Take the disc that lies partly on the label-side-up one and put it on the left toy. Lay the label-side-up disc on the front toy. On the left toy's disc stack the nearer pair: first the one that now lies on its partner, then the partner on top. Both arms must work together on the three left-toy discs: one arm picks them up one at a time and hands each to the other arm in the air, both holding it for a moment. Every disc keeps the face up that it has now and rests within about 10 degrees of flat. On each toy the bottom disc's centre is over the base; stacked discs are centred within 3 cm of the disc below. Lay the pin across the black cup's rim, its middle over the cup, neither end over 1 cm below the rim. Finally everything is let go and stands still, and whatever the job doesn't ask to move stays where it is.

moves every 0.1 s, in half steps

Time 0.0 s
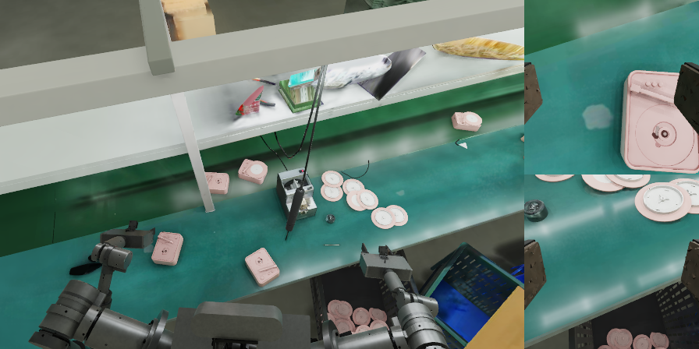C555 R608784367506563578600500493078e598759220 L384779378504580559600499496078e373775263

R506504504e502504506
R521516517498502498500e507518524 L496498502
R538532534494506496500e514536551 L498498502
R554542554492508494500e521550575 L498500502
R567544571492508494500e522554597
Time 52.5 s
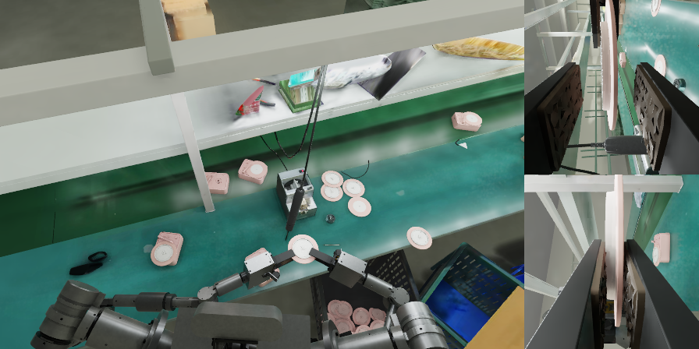C555 R542755349411500545500600500007e575766232 L527754347589508546493600495029e372774306

L523502513505500488500
Re543496480 L523502511505500488500
Re545496480 L512502507504500494500
L502502504502500500478
L500498500500500500478
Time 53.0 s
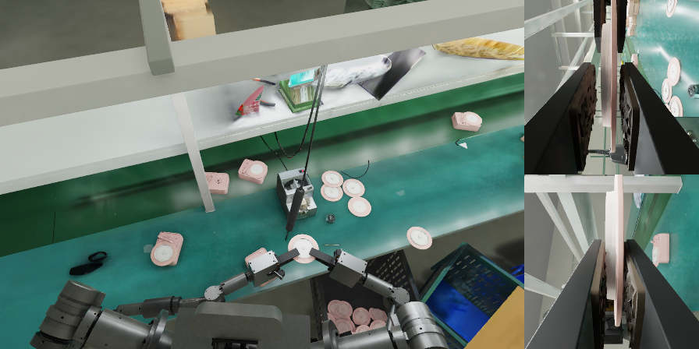C555 R542755350411500546500600500007e579766230 L531755349589501546500600499010e376776298

L500500500500500500495
hold
hold
hold
hold
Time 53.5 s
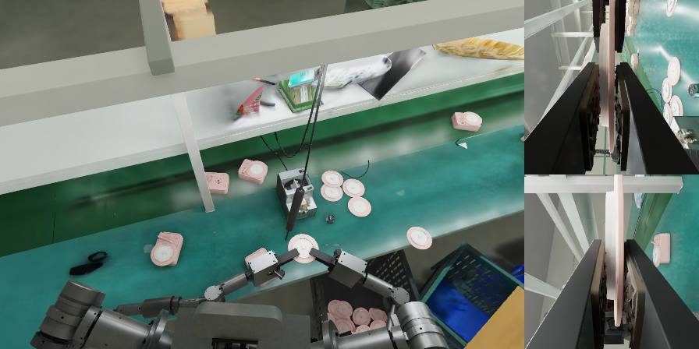C555 R542755350411500546500600500007e580766230 L531755349589501546500600499007e376776299

hold
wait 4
R500500500500500500537
R500500500500500500537
R500500500500500500519
hold
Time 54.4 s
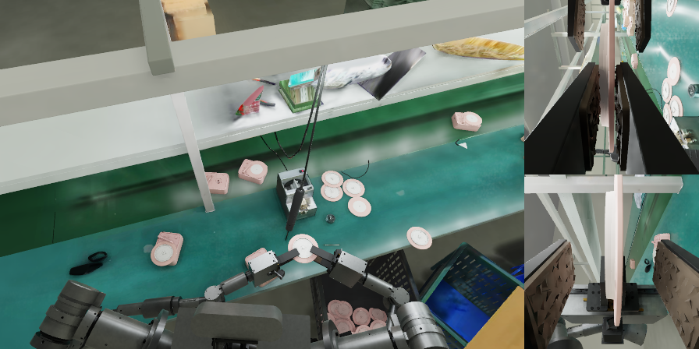C555 R542755350411500546500600500044e580766229 L531755349589501546500600498007e376776299

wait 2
R508492496 L500490500
R516484493 L500478500
R516480491 L500474500
R518480491 L500474500
R518480491e522496491 L500476500
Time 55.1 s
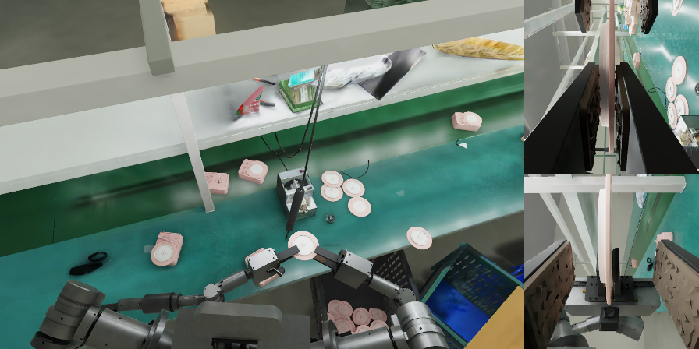C555 R545751348411499545499600500044e583766229 L530749349589501546500600498007e376775304

R518480491e522496491 L502476498
R518480491 L502474498
R516482491 L500474500
R508490494 L500486500
hold
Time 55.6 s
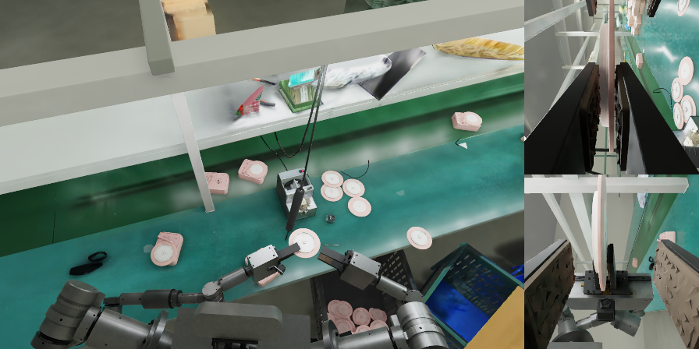C555 R549747346411499546499600500044e586765228 L530744349589501546500600498007e376774308

hold
hold
L492508506498498500500e494500496
L467528528494490502500e475500487
L432554553490482504500e449496474
L397580571488474507500e424490463
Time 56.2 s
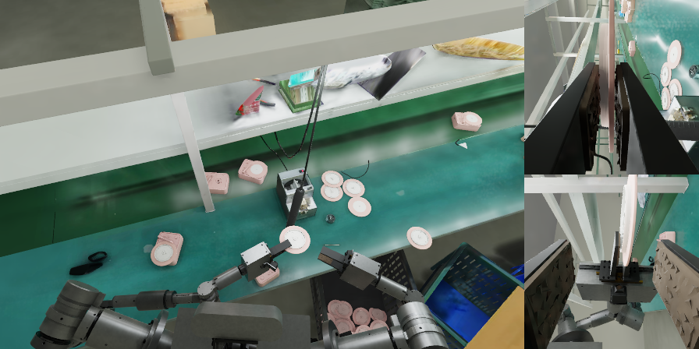C555 R549747346411499546499600500044e586765228 L524750354586504551499600494007e372774306

L363600578484468511500e404482452
L331610576485464513500e389470439
L305612565484462511500e379454427
L286610550487462513500e374436422
L279596528489462515500e378420419
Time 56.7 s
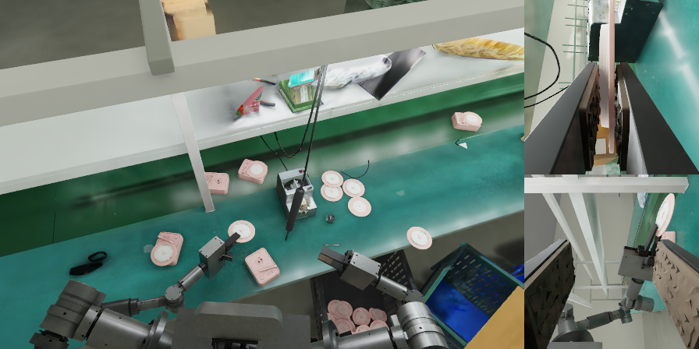C555 R549747346411499546499600500044e586765228 L471779374560521577494597478007e340761287

L278580506493466512500e384404419
L283562488495472512500e393388425
L301542473497476514500e407380432
L324524460497482512500e421374443
L352510455496488508500e436376455
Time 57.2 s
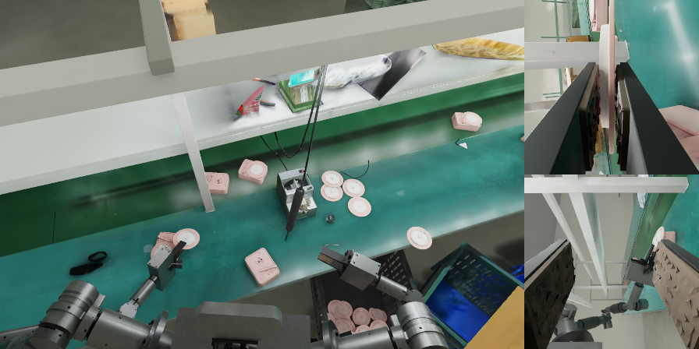C555 R549747346411499546499600500044e586765228 L419791369538529588492596472007e315733270

L378500453498494508500e448382466
L406496452498498506500e463394478
L432492461e475414487
L453494470496500504500e484436495
L475496481e492462496
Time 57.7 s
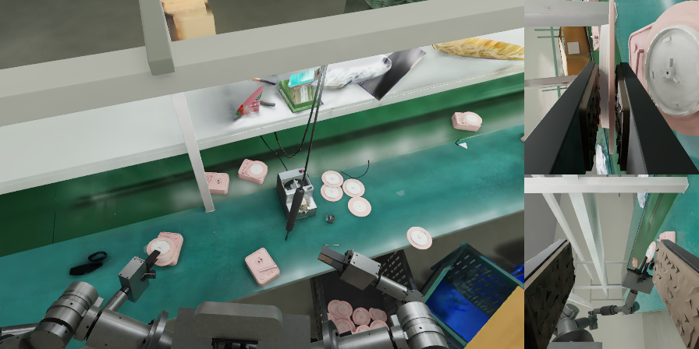C555 R549747346411499546499600500044e586765228 L400789360535532588489595470007e306710266

L490498492e498486498
hold
hold
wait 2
R512510509500504498500e500502504
R548534534498512494500e505508512
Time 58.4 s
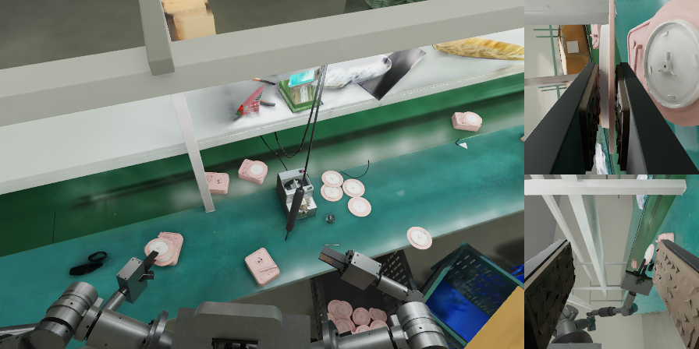C555 R551749347412501548500600500044e586766229 L399789359535532588489595470007e306708265

R595564562498522490500e513516527
R640586582497532488500e518522537
R682602590495542486500e520524547
R720612588493548486500e523526557
R740616575491550488500e525528565
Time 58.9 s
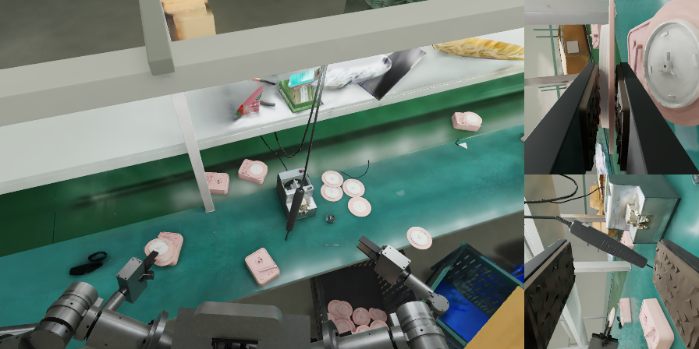C555 R598775369436513575511599492044e591771240 L399789359535532588489595470007e306708265

R751610557494552490500e525526571
R744606533494552494500e523522569
R727604514494550500500e523518569
R696598497494544502500e521514563
R658586491496538504500e519510559
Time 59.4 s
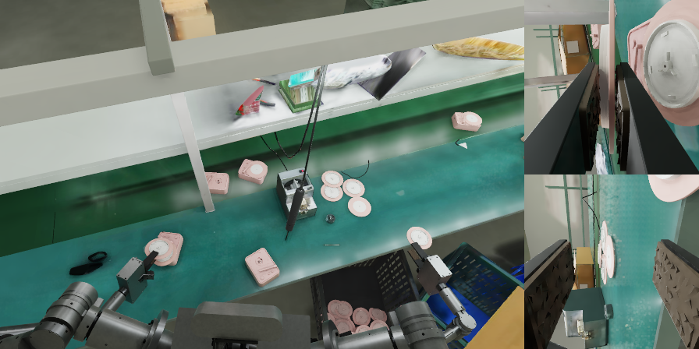C555 R658804374475520595508598481044e597776257 L399789359535532588489595470007e306708265

R618570489498530506500e514508547
R580554488498522506500e510504536
R544532494498512504500e505502522
R516512497e502500508
hold
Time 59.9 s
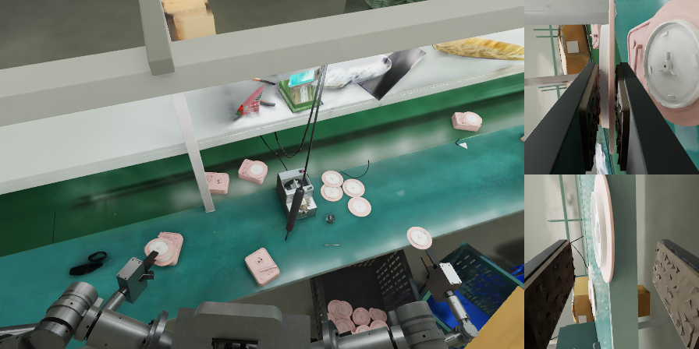C555 R672814372488521597502598479044e600777265 L399789359535532588489595470007e306708265

hold
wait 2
R499500512506502500500
R497500524512502501500
R495500528514500503500
R495498530514500501500
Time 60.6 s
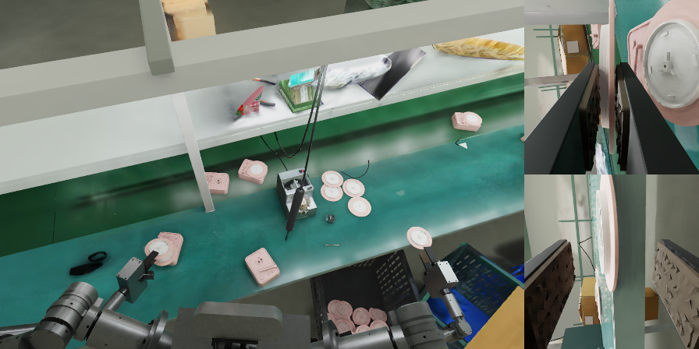C555 R672814377488513598501599487044e600778269 L399789359535532588489595470007e306709265

R499498520508500502500
R499500516508500502500 L500512500
R499500518510500502500 L500524500
R499500522510500502500 L500528502
R497498524510500502500 L500528502
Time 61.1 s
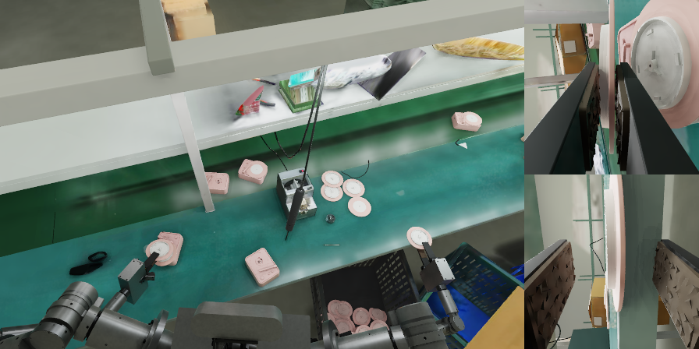C555 R671814382488504599500600496044e602778274 L398793359535532588489595470007e307711265

R497498522510500502500 L500526502502502500500
R499500516508500502500 L500520500
R500500508504500500463 L502502504500500500522
R500500502500500500463 L502490506500500500522
R500500500500500500482 L498494492490500504507
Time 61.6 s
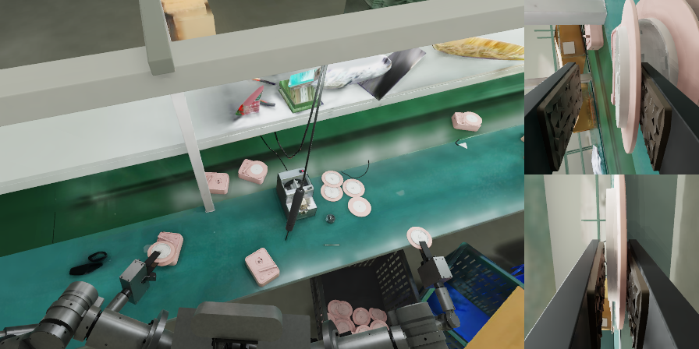C555 R671814385488500599500600500009e603778277 L399795359536532588489595470029e307714266

L491504478478500509500
L489506478478500507500
L489506478478500507500
L489508474476500509500
L491506476480500509500
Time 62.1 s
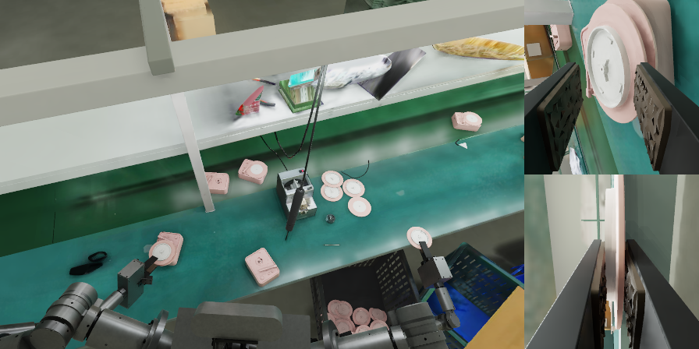C555 R671814385488500599500600500007e603778277 L396797354533551580482586452029e305703265

R500488500 L495502488490500504500
R500476500
R500474498
R500484500
R498488504 L498490494
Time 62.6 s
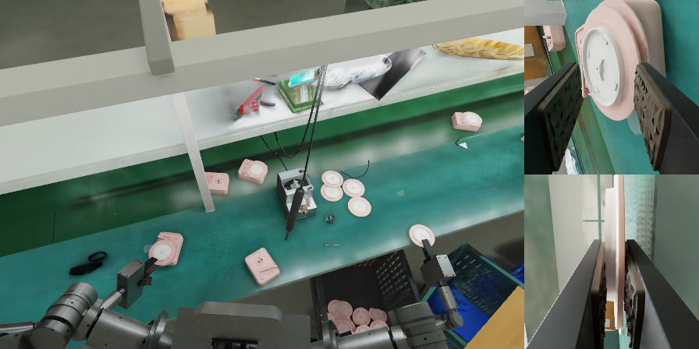C555 R672809385488499599500600501007e602778277 L396797352532555577480583449029e304700265

R500484508 L496478490
R500484510 L495476488
R499484512 L493476488
R497482512 L493476488
R498482510 L495478488
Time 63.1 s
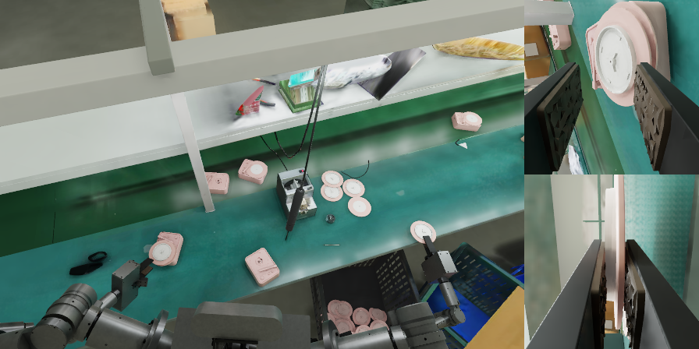C555 R672805387489499599500600501007e601778277 L395791350532555577480583449029e304693266

R498484510 L495478488
R498484510 L495476488
R498490506 L496488494
hold
hold
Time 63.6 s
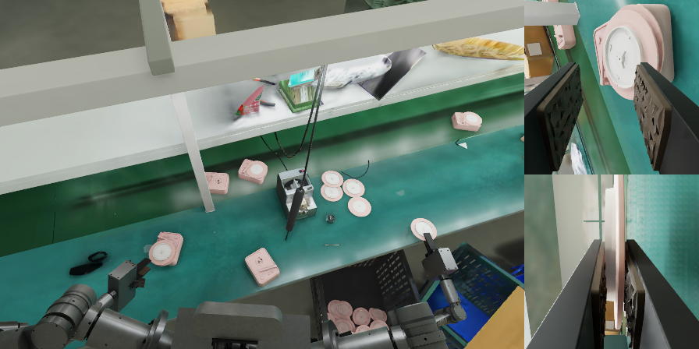C555 R671802389489499599500600501007e600778277 L394786348532555577480583449029e303687266

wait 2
R490498498500498500500e496500494
R458490496498490498500e489502480
R414480494496478494500e478502463
R367472488494468492500e470500445
R329466478494462492500e461498432
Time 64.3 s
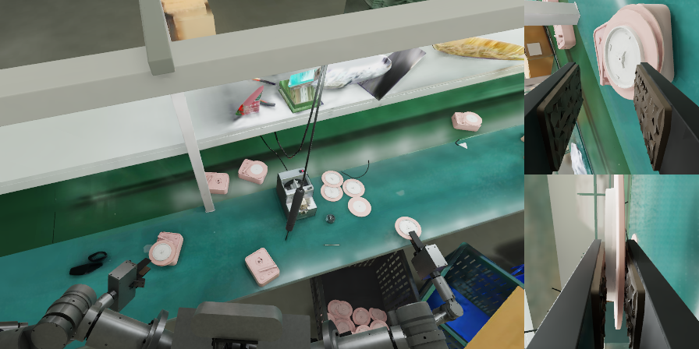C555 R649796388470503595504600498007e595778268 L394786348532555577480583449029e303687266

R292458465494454494500e452492422
R264450455494450496500e450488418
R253440437494448500500e446480414
R246422421498448504500e444476420
R256412409500450506500e442470423
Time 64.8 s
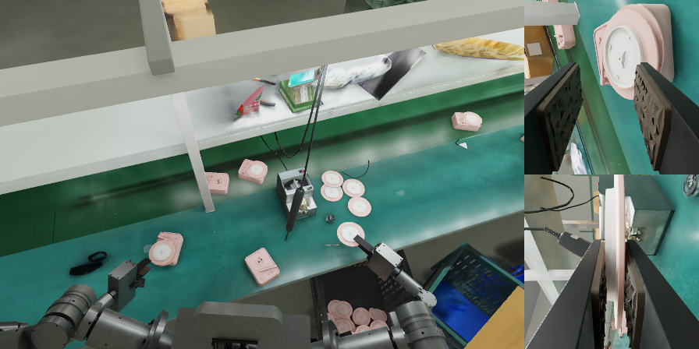C555 R584779372430506571506600497007e581774247 L394786348532555577480583449029e303687266

R277404404500454508500e447468430
R316404406502462508500e453468442
R354412416502470508500e460470454
R395432437502478506500e470478467
R442460463502486502500e483488483
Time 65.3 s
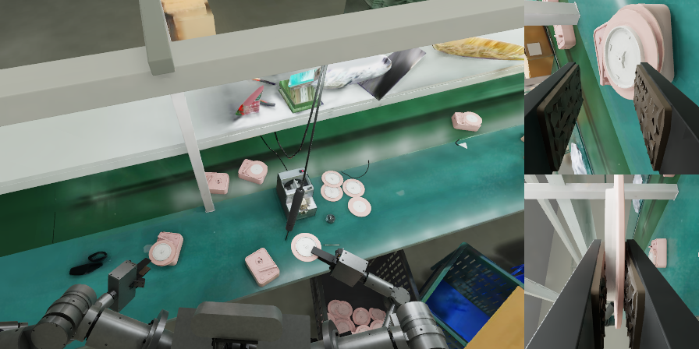C555 R543756351412500547500600500007e571767234 L394786348532555577480583449029e303687266

R479484485e494496494
R496498496
hold
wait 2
L504500504502498498500e500510498
L513500515e500530496
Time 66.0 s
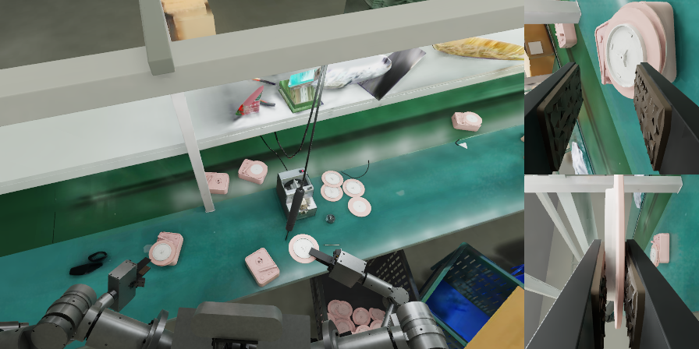C555 R541755350411500546500600500007e570766234 L394786349531555578480584449029e304690267

L527500531506498496500e502556498
L546500544510498494500e506588502
L569498555512500491500e513614511
L593496562511500487500e521634527
L623490565509504484500e534650547
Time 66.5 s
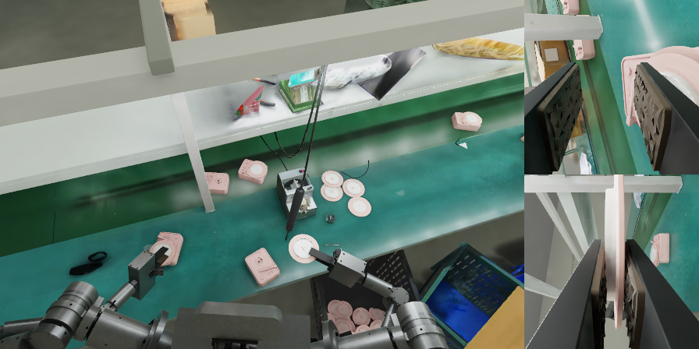C555 R541755350411500546500600500007e570766234 L408787360533547582486588455029e306712268

L653480561509512482500e551654568
L678468550509520484500e568650587
L706456535509526484500e589646606
L717442512509530486500e605626619
L730426488511536487500e620608629
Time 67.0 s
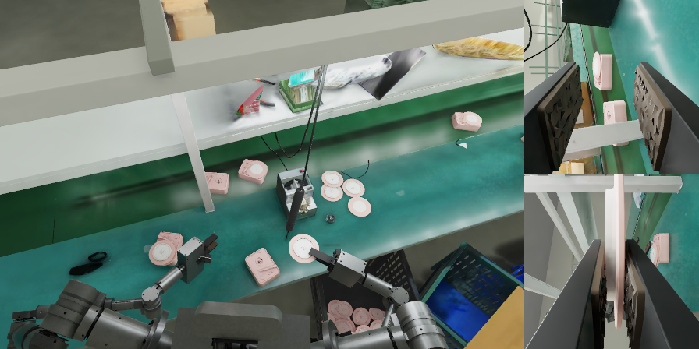C555 R541755350411500546500600500007e570766234 L456779370554535576490593464029e326750292

L727418462514542489500e628582626
L709416437514544493500e629556616
L685420422516542497500e625536606
L658428413516538499500e616520591
L624440416514532499500e597508570
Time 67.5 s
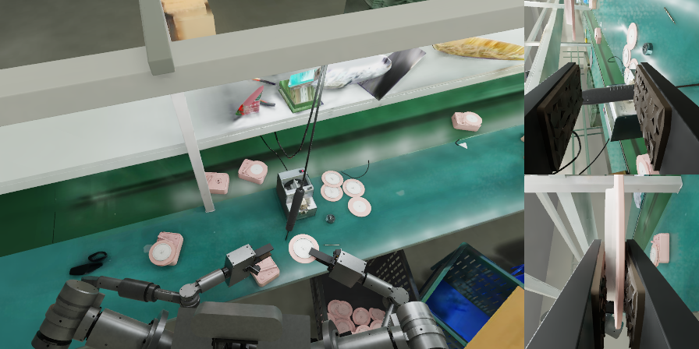C555 R541755350411500546500600500007e570766234 L508760353581525554483597482029e358764321

L587456432512526499500e570500549
L548474458508516500500e541498526
L517490485e517498511
L504498498
hold
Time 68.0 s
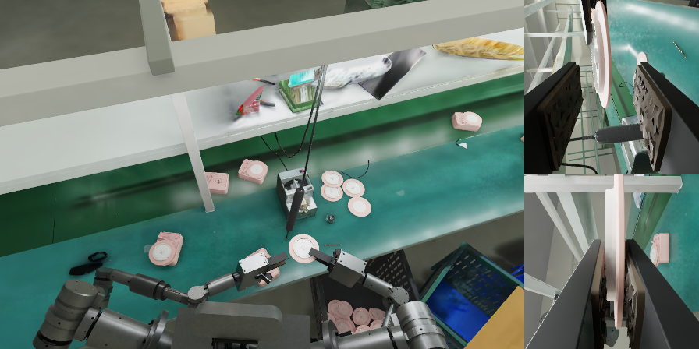C555 R541755350411500546500600500007e570766234 L520754343587522545481598489029e368764328

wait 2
L510502506502500496500
L521502511506500490500
Re537500482 L525502513505498488500
Re547498478 L525502513505498488500
L514502507504500494500
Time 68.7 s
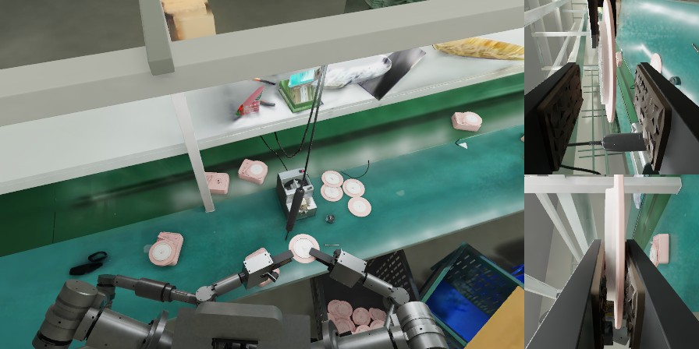C555 R542755350411500546500600500007e574766232 L525754346588513546489599494029e370767324

L514502507504500494500
L523500511506500490500
Re543498482 L525502513505500488500
Re545498482 L523502513505500488500
L514500507504500494500
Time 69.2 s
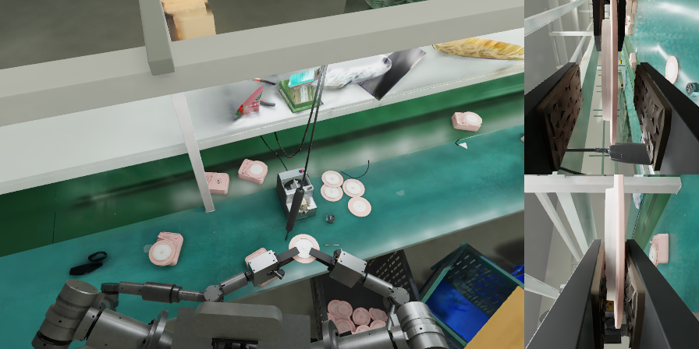C555 R542755350411500546501600500007e579766230 L530755349589502546499600498029e373770318

L506500502502500498477
L502500500500500500477
L500500500500500500495
hold
hold
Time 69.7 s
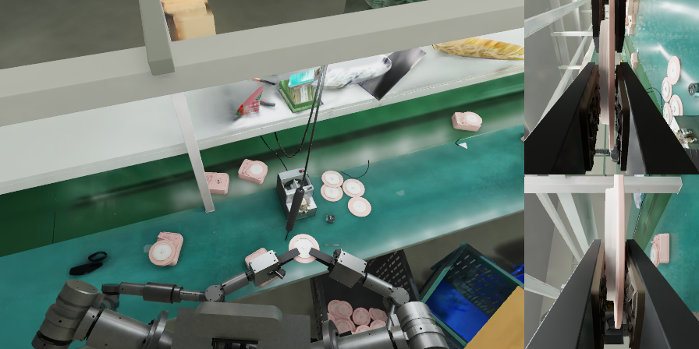C555 R542755350411500546500600500007e580766230 L531755349589501546499600499007e374771317

hold
hold
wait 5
R500500500500500500537
R500500500500500500537
R500500500500500502519
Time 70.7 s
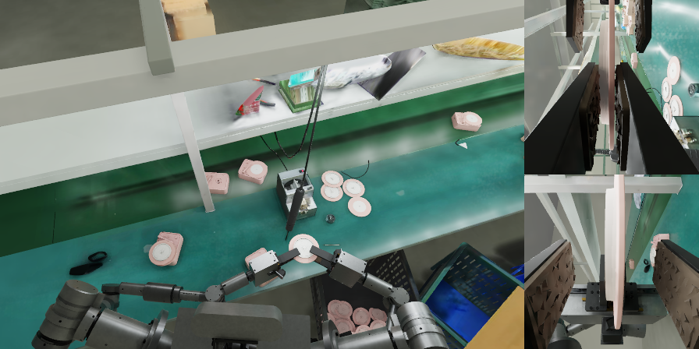C555 R542755350411500546500600500044e580766230 L531755349589501546499600499007e374771317

hold
hold
hold
R508490498 L500490500
R516482493 L500480500
R518480491e524496489 L500476500
